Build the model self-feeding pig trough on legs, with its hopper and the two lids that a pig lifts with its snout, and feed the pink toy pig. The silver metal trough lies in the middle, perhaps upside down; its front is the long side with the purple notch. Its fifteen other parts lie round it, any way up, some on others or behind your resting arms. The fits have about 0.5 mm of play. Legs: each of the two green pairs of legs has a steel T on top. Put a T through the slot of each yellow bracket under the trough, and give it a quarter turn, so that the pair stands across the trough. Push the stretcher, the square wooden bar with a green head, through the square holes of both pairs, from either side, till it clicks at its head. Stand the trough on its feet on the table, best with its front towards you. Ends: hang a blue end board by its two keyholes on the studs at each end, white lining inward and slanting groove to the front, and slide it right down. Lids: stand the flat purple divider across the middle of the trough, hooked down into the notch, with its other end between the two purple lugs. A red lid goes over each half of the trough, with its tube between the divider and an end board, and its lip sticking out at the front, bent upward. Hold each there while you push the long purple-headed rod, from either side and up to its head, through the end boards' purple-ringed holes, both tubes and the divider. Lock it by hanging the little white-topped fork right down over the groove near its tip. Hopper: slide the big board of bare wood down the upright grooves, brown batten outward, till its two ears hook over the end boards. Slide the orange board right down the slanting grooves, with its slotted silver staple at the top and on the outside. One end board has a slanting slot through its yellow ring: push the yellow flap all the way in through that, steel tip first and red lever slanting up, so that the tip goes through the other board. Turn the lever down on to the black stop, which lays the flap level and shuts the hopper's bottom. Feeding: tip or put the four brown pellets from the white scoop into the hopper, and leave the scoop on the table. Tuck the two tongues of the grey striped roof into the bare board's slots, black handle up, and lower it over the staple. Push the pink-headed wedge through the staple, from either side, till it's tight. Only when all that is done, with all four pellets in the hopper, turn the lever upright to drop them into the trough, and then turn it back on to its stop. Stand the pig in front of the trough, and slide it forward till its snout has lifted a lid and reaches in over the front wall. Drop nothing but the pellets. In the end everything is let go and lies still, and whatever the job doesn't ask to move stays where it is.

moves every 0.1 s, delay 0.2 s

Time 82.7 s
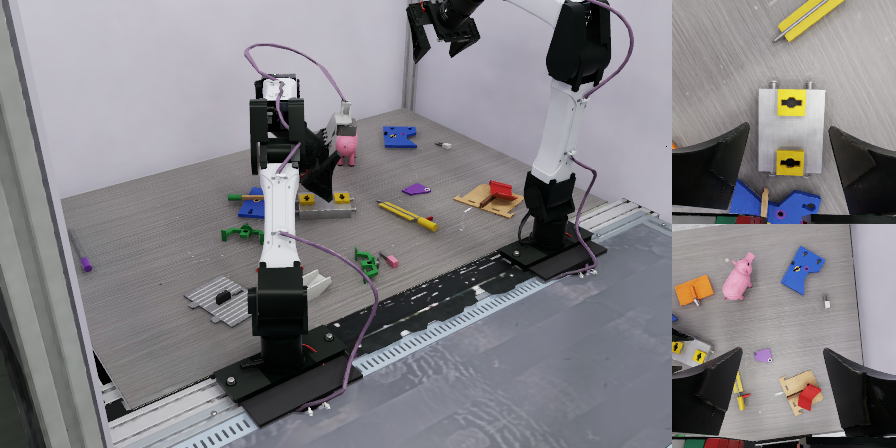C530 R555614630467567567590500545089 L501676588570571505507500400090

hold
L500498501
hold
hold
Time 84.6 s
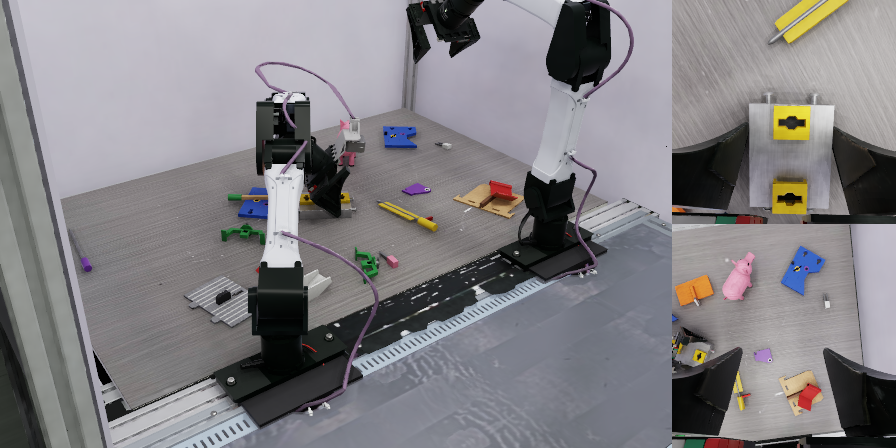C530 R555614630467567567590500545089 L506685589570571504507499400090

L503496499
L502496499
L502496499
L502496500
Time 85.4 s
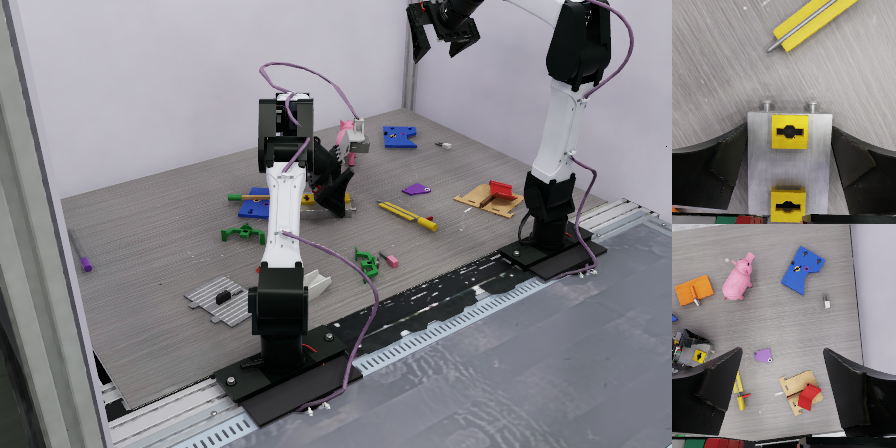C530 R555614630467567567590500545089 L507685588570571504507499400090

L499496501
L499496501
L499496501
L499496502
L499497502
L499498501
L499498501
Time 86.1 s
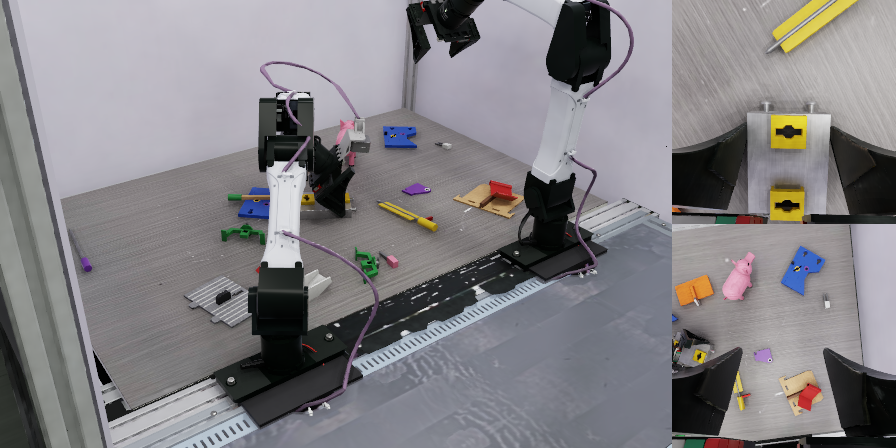C530 R555614630467567567590500545089 L507684588570572504507500400090

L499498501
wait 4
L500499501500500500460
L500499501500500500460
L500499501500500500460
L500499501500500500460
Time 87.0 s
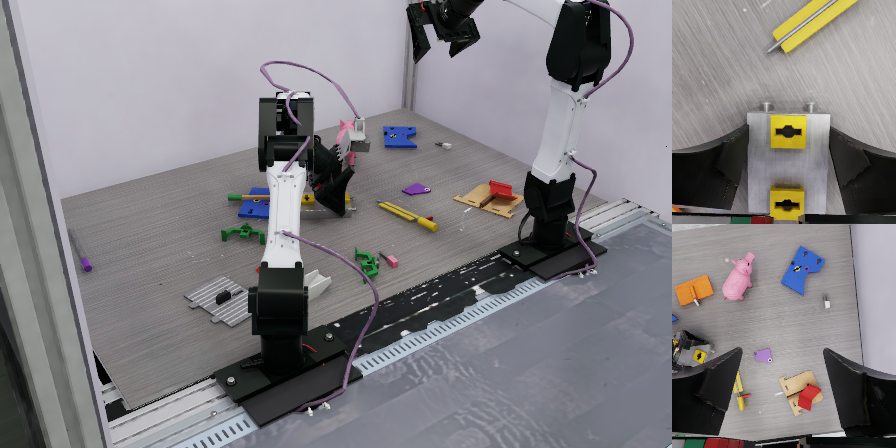C530 R555614630467567567590500545089 L507684588570572504507500400084

L500499501500500500460
hold
hold
hold
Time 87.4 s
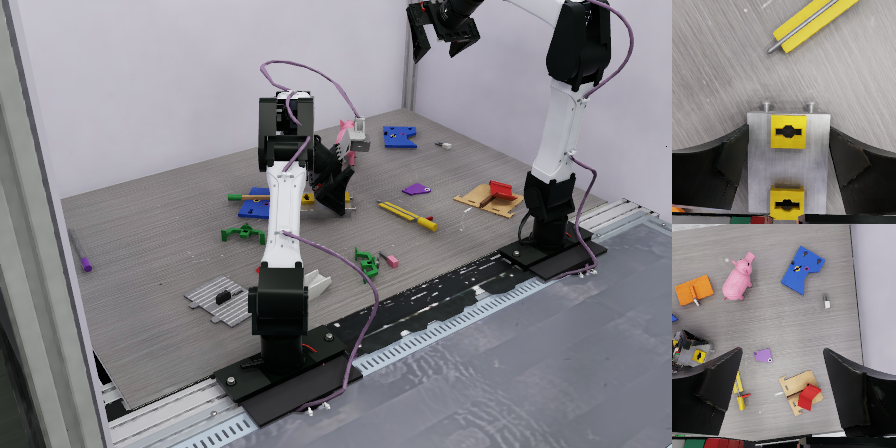C530 R555614630467567567590500545089 L507684589569572505507500400084

L500503499
L500503499
L500503499
L501503500
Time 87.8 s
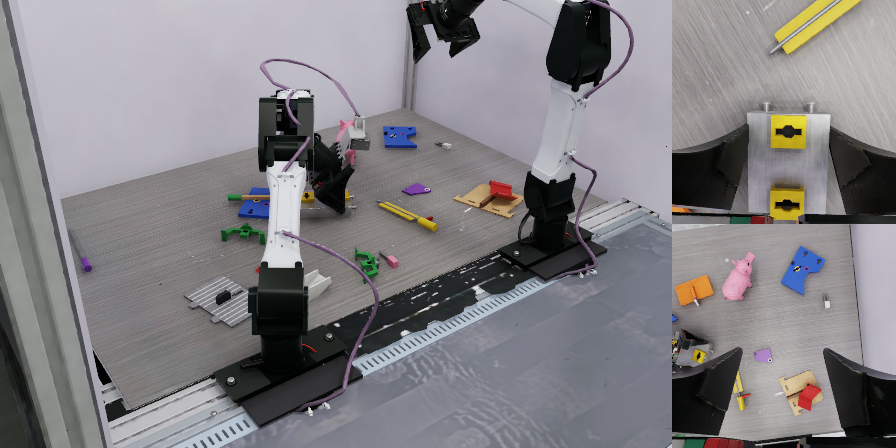C530 R555614630467567567590500545089 L507683589569572505507500400084

L500503500
L500503500
L500503500
L500504499
L500503499
L500503499
L500503499
L501503499
L500503499
L501503499
hold
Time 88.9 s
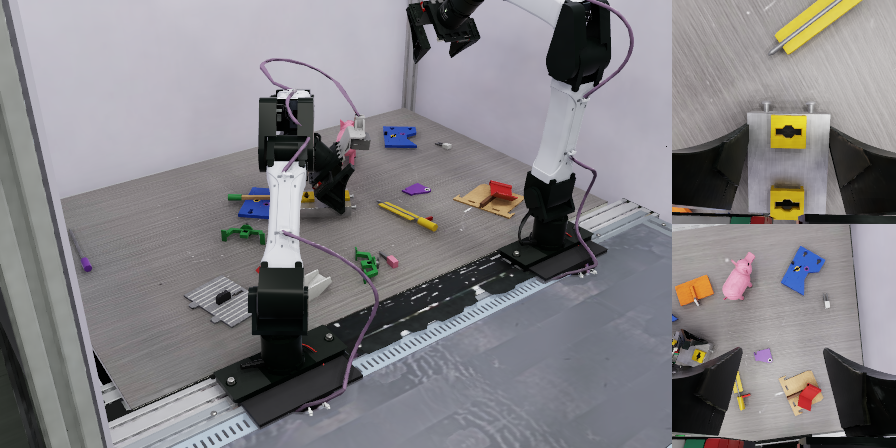C530 R555614630467567567590500545089 L507683589569572505507500400084

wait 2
L501489495497500499490
L502476490494500498490
L504465491494499497490
L506458493495498497490
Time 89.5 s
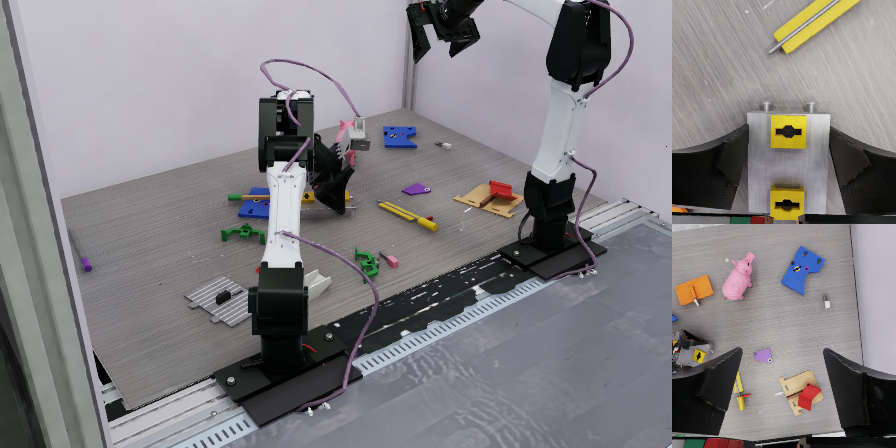C530 R555614630467567567590500545089 L507682588569572504507498400084

L490455492486482493490
L473455490477466489490
L467457484467455485490
L460450483464449484490
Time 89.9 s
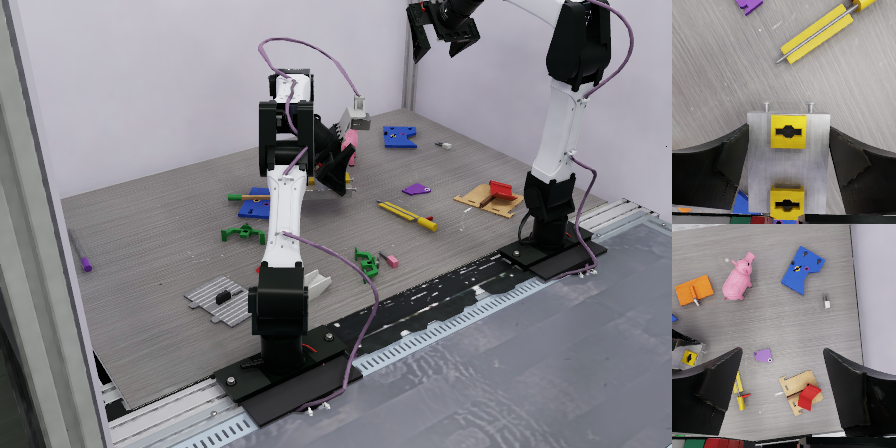C530 R555614630467567567590500545089 L506672589571571506516492402084

R464507501499498511491 L465438487466449483490
R427514502498495523491 L476431488468451481490
R404517497496493531484 L484434489468452478490
R394520490494490533490 L487442487465453476490
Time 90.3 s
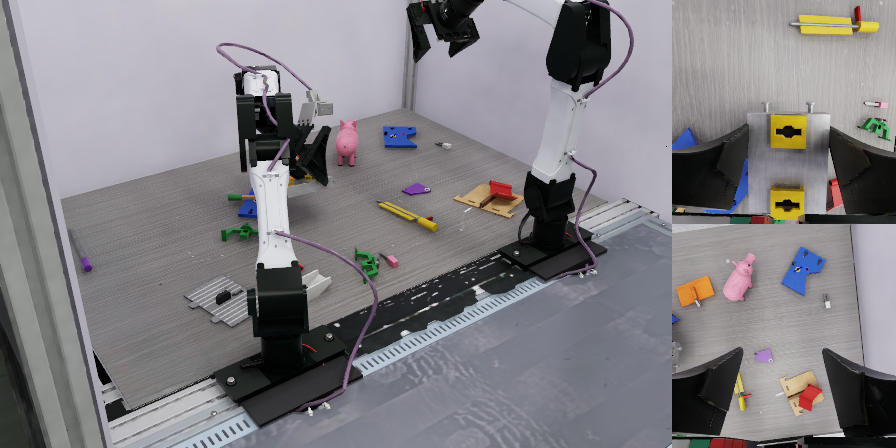C530 R551613630463564567589504545081 L489665584572568516558456431084

R401513482492491533484 L486449489464454474490
R406503477492491534490 L483451493464454474490
R409499467491490534483 L480454495464455473490
R412500460489489534489 L481454496464456472490
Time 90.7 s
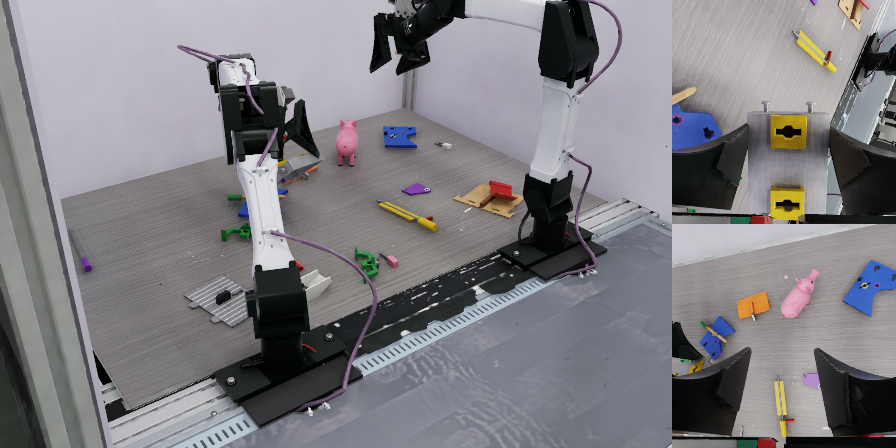C530 R522621625440556557579531553062 L483657579574563525567428483084

R417502451486487532483 L481456497464457471490
R422500446484486531490 L481457498464458470490
R429497439483485530484 L479461500465459469490
R434496433482483529490 L477465502465459468490
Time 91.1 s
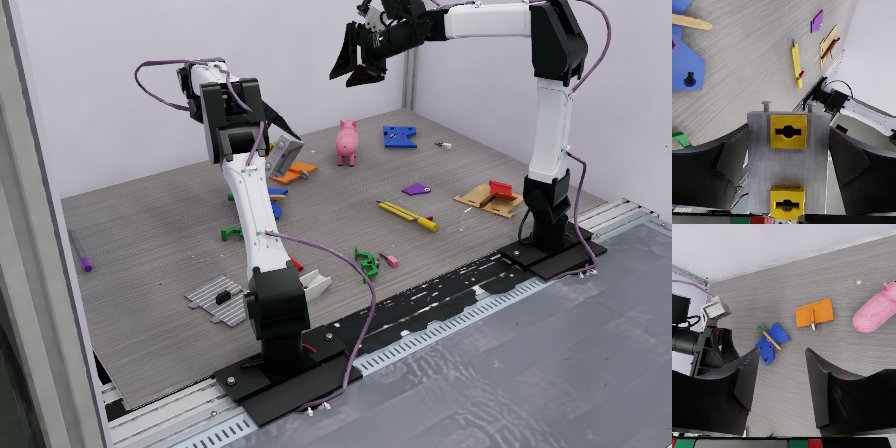C530 R498623612420542543560557557043 L475652577573559534546420539084

R443496425480482527489 L476469502467462468490
R449495421479480526500 L475472503469464469490
R460496422480481522500 L477475503475470474490
R468496425481482520500 L480477502480475478490
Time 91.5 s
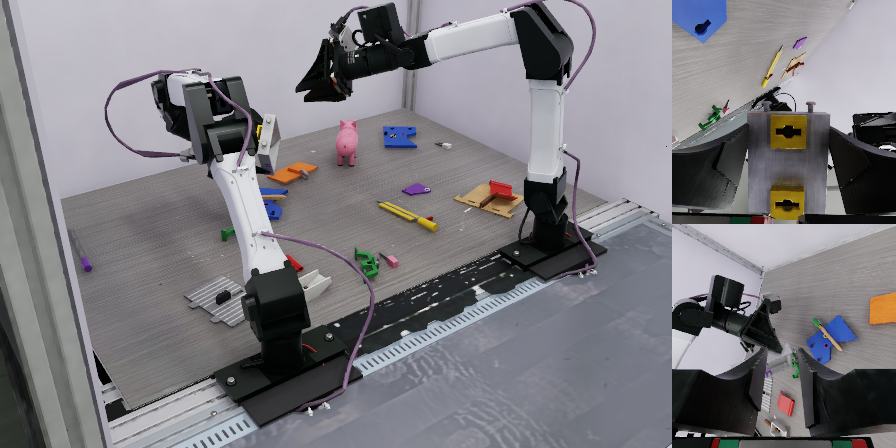C530 R481624591406527522535577553030 L467651576573555541504438578084

R479492439485485516500 L488477502485480482490
R486489452488488513500 L494478502487484483490
R492489472492493509500 L500476501493489487490
R496494485495496506500 L502473502499493491490
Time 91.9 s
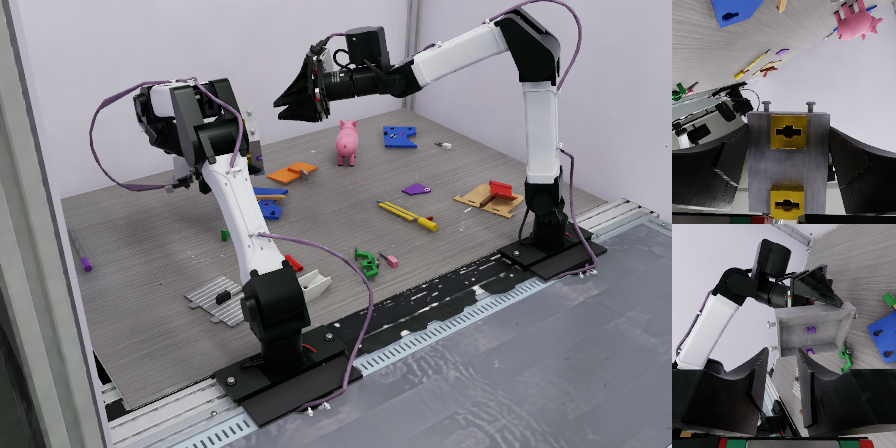C530 R472623572401515503515589544030 L461653576571555544477459588084

R498501491496498503500 L502473500503496494490
R499505493497498501500 L502473500505498495490
R499507493 L502472500506499496490
R499508493 L502472499506499496490
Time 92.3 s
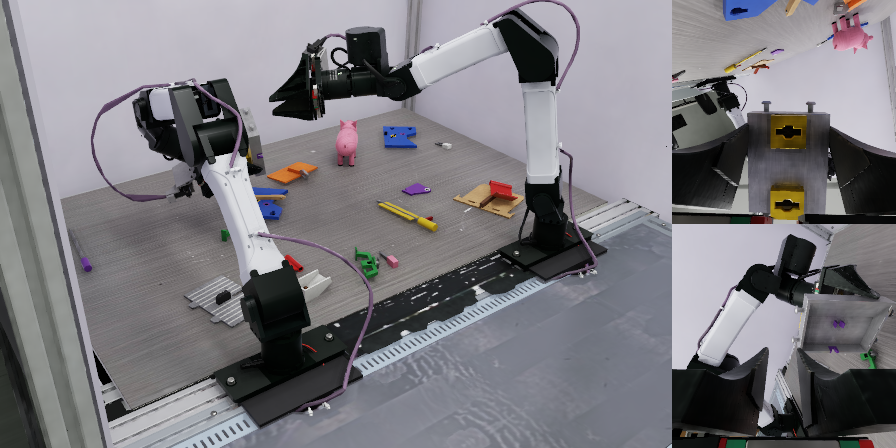C530 R471619570401510501510591541030 L461654576571554544470466589084

R499508494 L502474499506499497490
R500507495 L501479499505499498490
R500504497 L501489499503500499490
hold
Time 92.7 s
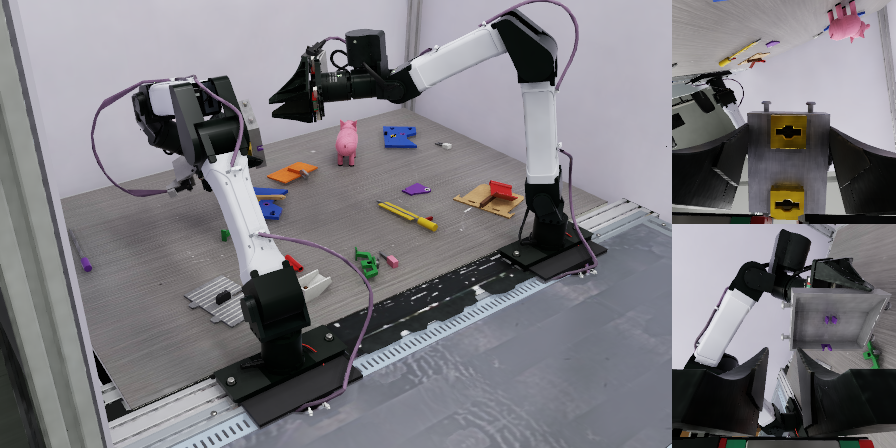C530 R471621569401510499509591540030 L462646576572550548469463587084

L500509500
L499510501
L499510501
L499510501
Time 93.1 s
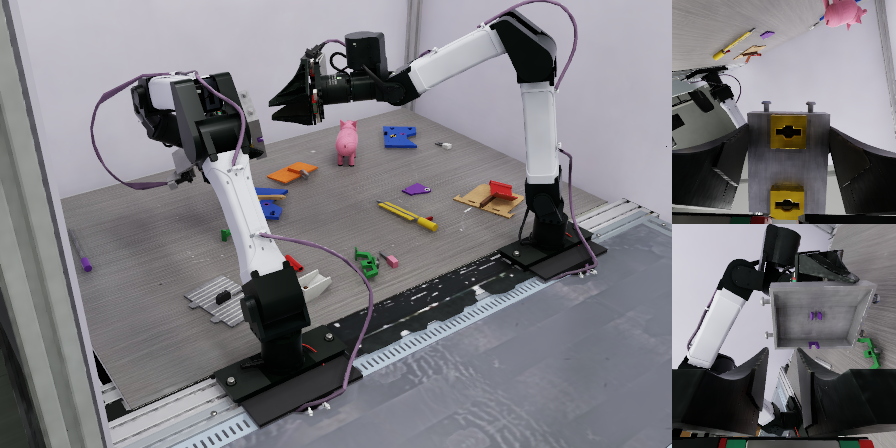C530 R471621568401510499509591540030 L462644576572549549468461586084

L499509501
L499509501
L499509501
L499507501
L500503500
hold
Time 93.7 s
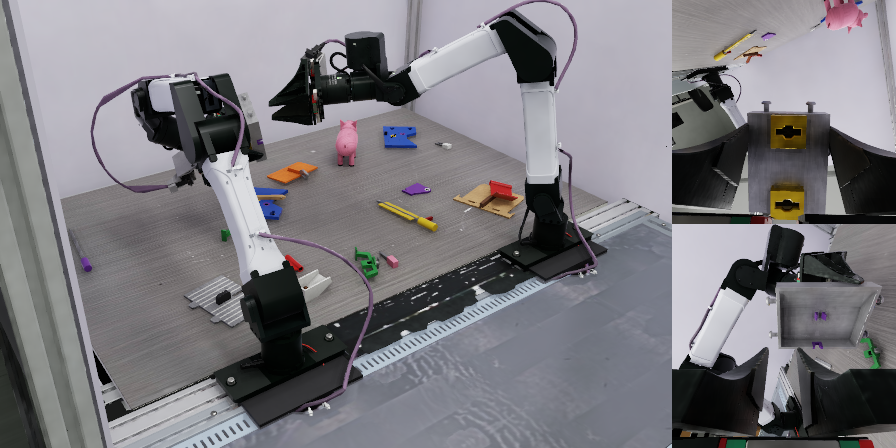C530 R471621568401510499509591540030 L462646576573549548468463587084

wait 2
R493494503501501501500
R485487505501502502500
R480487506501502502500
R478487505501501502500
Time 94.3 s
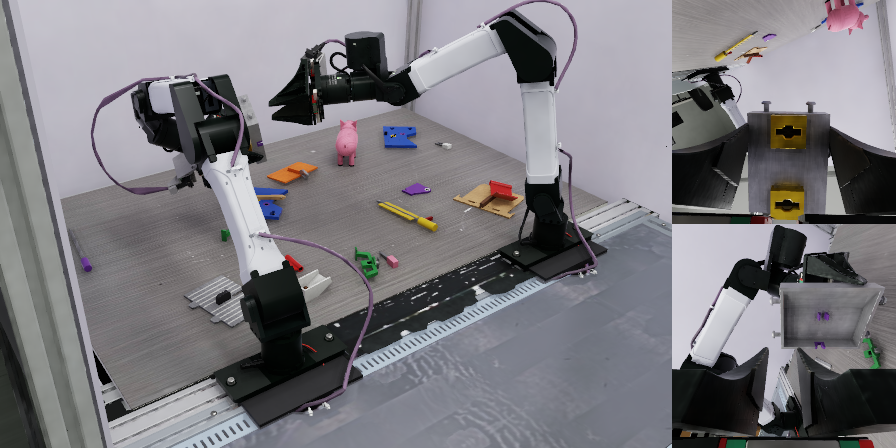C530 R470621568400510499508591540030 L462646576573549548468463587084

R480492504
R481496503500501501500
R485497503
R488500503
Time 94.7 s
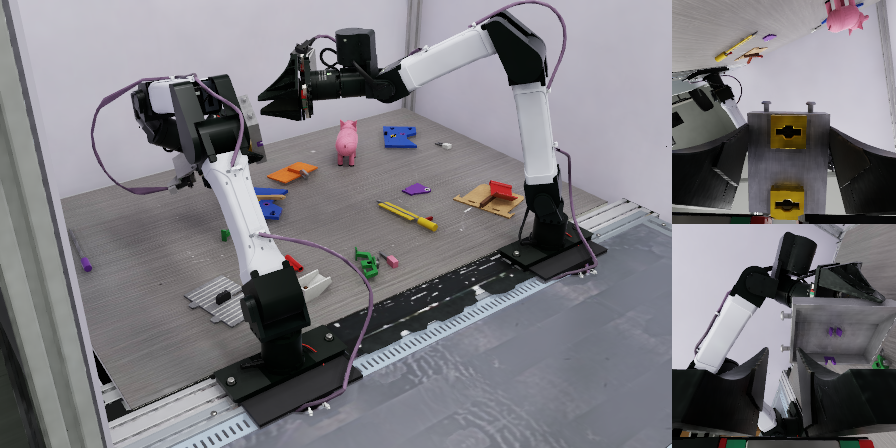C530 R465619568400507497505591541030 L462647576573549547468463587084

R491500504500502500500
R492499504
R491499504500502500500 L500498500
R491499504 L500498500
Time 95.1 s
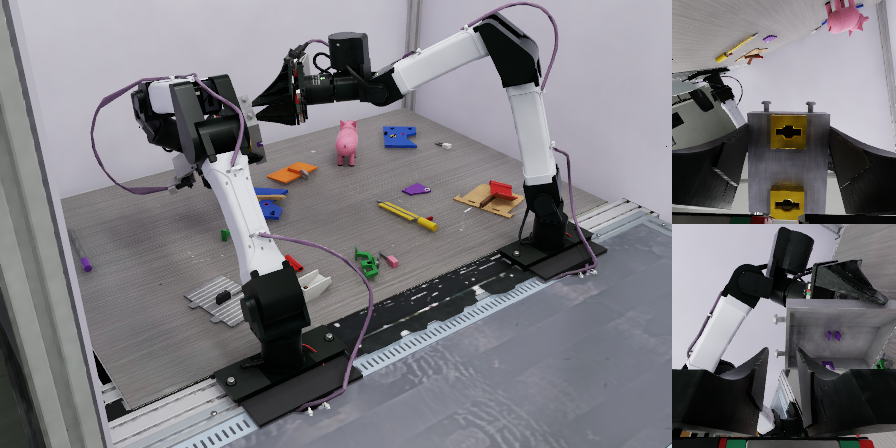C530 R463622567400509496507591540030 L462647576573550547468463587084

R491499504500502500500 L500498500
R493497505 L500498500
R494495505 L500498500
R494495505 L500498500
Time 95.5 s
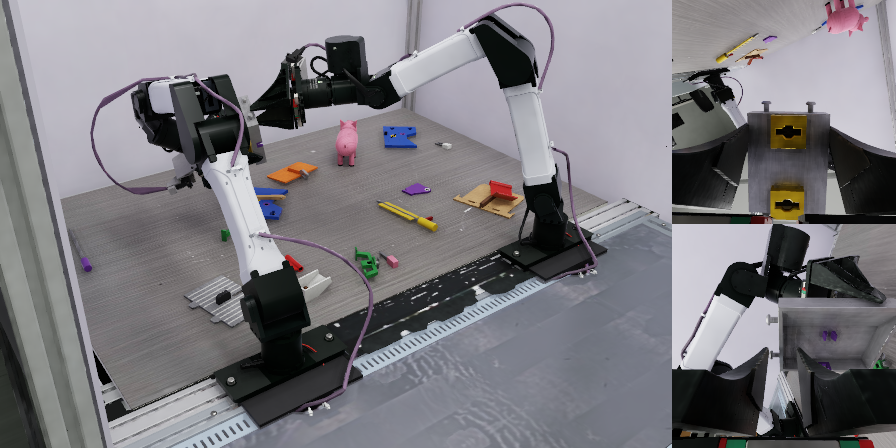C530 R462623567401510496508591540030 L461647576573550547469463587084

R494495505 L500498500
R494495505 L500498500
R496496504 L500498500
R498498503 L500498500
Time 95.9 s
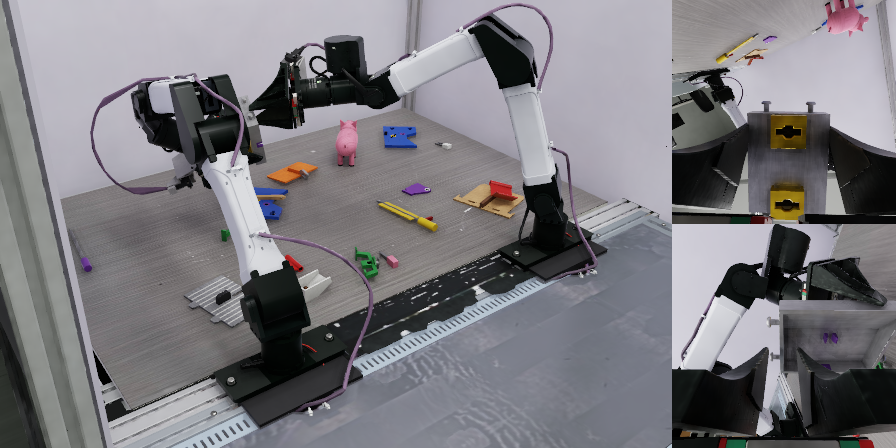C530 R461623568401509496507591540030 L461647576573550547469463587084

R499500502 L500498500
L500498500
L500498500
L500498500
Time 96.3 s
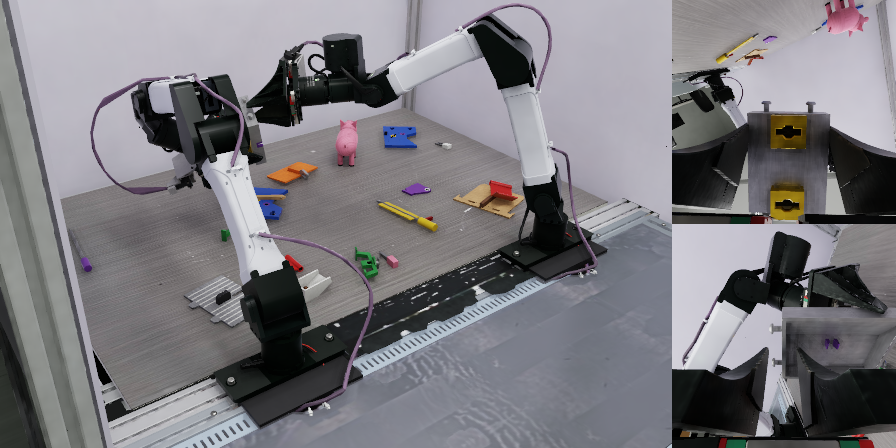C530 R460622568400509498508591540030 L461647576573550547469463587084

L500498500
L500498500
L500498500
L500498500
L500498500
L500498500
L500498500
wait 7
R500500500500500500470
R500500500500500500470
R500500500500500500482
